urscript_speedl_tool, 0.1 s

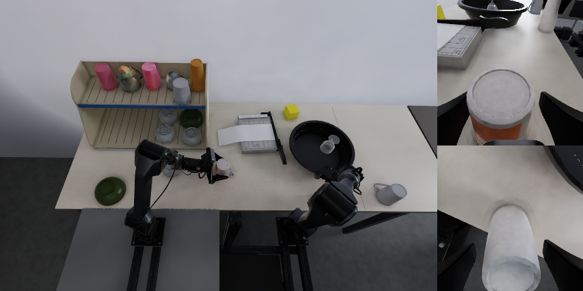R 483 923 312, -1 100 0, 87 1 49, 88. L 44 957 452, 90 43 9, 10 -1 -99, 86. Camera 1017, 2 86 52, 100 -2 0

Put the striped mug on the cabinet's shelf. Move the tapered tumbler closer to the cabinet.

speedl(in_tool([0.000, 0.000, 0.000, 0.00, 0.00, 0.00]), a=5) # right
rq_move(27) # right
speedl(in_tool([0.001, 0.003, -0.004, 0.00, 0.00, 0.00]), a=5) # left
rq_move(36) # left
